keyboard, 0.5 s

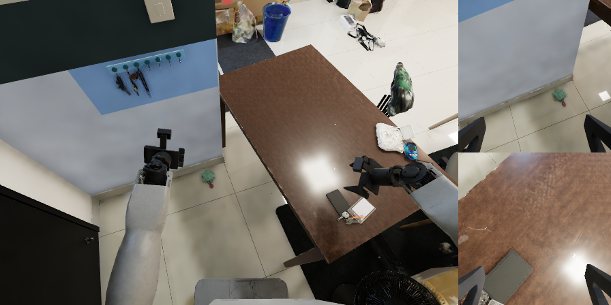R 441 765 339, -45 81 36, 40 -18 90, 89. L -235 726 433, -9 62 78, 98 17 -2, 89. Base. Camera 941, 0 86 50, 100 1 0

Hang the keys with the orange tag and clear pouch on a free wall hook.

R> d62 f45 s57 k8 q30 l7
